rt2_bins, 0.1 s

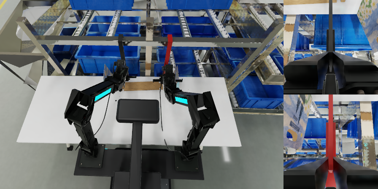R 461 -152 181, 89 0 -46, -1 100 0, 5. L 460 119 182, 75 1 -66, -1 100 0, 5. Camera -115 -28 1004, 46 3 -89, 3 -100 -1

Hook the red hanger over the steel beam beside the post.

0 131 128 128 128 128 128 255 131 129 128 128 128 128 255
